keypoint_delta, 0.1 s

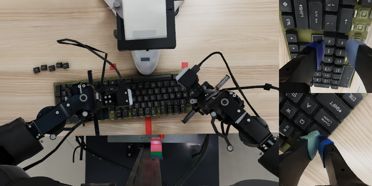R 127 814 52, -18 96 20, 70 -2 71, 0. L -142 794 25, 3 100 -2, 13 -2 -99, 26. Camera 853, -4 100 7, 100 4 0

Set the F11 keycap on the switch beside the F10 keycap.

L475498519503502513497496521
